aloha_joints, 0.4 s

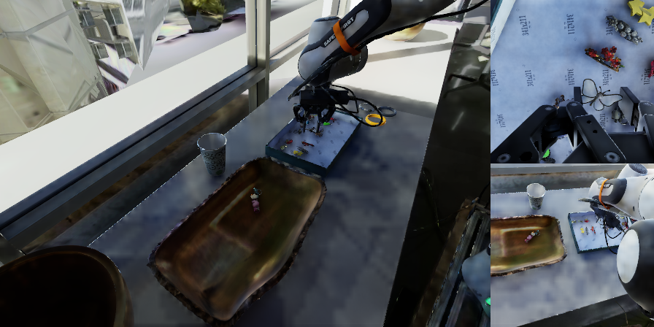R joints 4 23 -17 -116 9 138 32, 588 -134 54, 0 0 -100, 78 62 0, 43. Camera 203 568 574, 54 -53 -66, -72 -69 -4
[0.068, 0.395, -0.303, -2.017, 0.163, 2.410, 0.561, 0.48]

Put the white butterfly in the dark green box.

[0.075, 0.446, -0.308, -2.026, 0.194, 2.466, 0.611, 0.03]
